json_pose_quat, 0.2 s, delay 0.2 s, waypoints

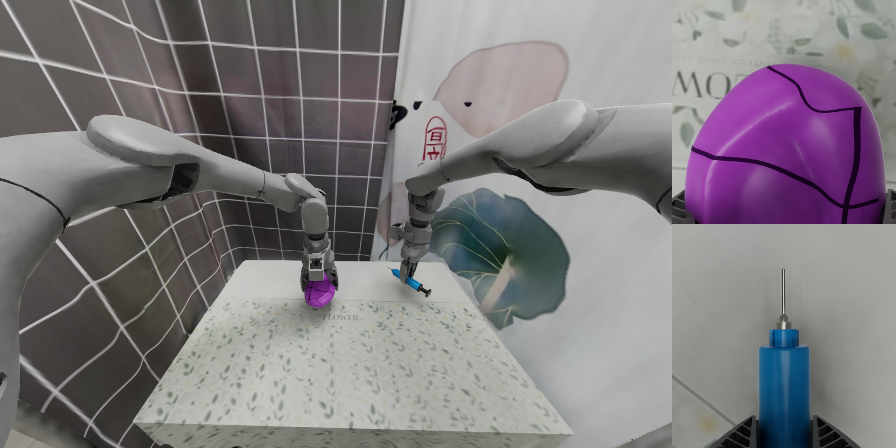R 586 -240 79, 1 -2 -100, 62 -79 2, 28. L 540 86 78, 9 1 -100, -5 100 0, 108. Base. Camera 44 23 614, 88 1 -48, 1 -100 -1
{"right": {"position": [0.586, -0.240, 0.079], "rotation": [0.010, 0.945, 0.327, 0.003], "gripper": 0.028}, "left": {"position": [0.540, 0.086, 0.078], "rotation": [0.047, -0.024, 0.999, 0.003], "gripper": 0.108}, "base": [0.000, 0.000, 0.000]}

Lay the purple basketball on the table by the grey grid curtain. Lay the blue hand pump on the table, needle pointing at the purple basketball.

{"right": {"position": [0.591, -0.223, 0.079], "rotation": [0.015, 0.925, 0.380, 0.008], "gripper": 0.022}, "left": {"position": [0.558, 0.095, 0.076], "rotation": [0.046, -0.013, 0.999, 0.001], "gripper": 0.103}, "base": [-0.001, 0.000, 0.000]}
